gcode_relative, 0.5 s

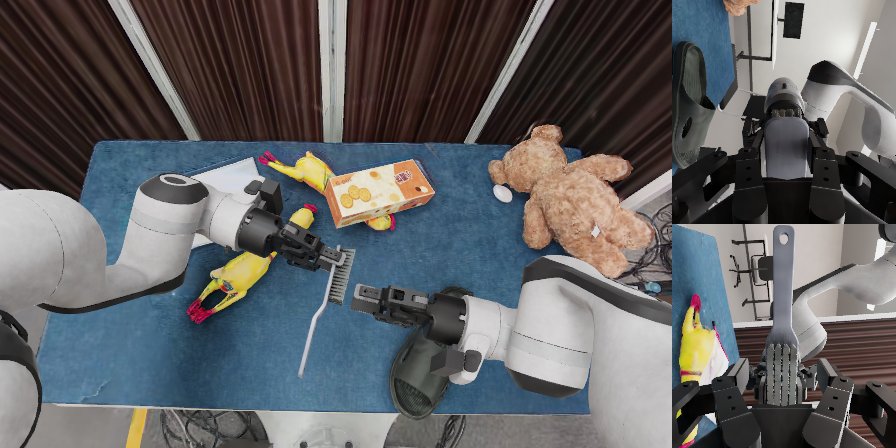R 370 -42 230, 19 98 3, 6 -4 100, 61. L 429 5 226, -34 -94 0, 8 -2 100, 35. Camera 232 -6 890, 37 1 -93, 5 -100 0

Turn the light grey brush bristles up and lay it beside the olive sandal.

T1 G91 G1 X3.5 Y23.9 Z0.2 A0.0 B0.0 C0.6 S61.0
T2 G91 G1 X0.0 Y0.0 Z0.0 A0.0 B0.0 C0.0 S0.0
